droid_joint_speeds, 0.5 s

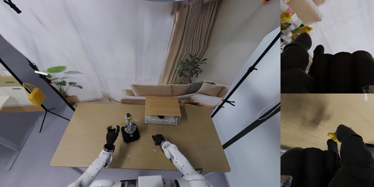R joints -93 -56 62 -106 -63 5 22, 419 -121 54, 0 49 -87, -100 0 0, 13, tips 7 -133 204, 13 -148 193, -20 -127 106, -7 -125 94, 13 -116 90. L joints 89 -39 -50 -94 58 31 67, 462 212 274, 84 -50 -22, 29 6 96, 19, tips -13 139 205, 4 161 198, -19 130 105, -5 128 94, 12 123 87. Camera -52 61 1270, 67 -4 -74, -5 -100 1

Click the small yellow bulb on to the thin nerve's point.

[0.03, -0.01, -0.01, -0.03, -0.06, -0.02, -0.10, 1.00, 0.000, 0.000, 0.000, 0.000, 0.000, 0.000, 0.000, 0.000, 0.000, 0.000, 0.000, 0.000, 0.000, 0.000, 0.000, -0.10, -0.07, -0.04, 0.16, -0.12, -0.25, 0.10, 0.71, -0.004, -0.003, 0.001, -0.003, 0.006, 0.003, 0.000, 0.000, 0.000, 0.000, 0.000, 0.000, 0.000, 0.000, 0.000]
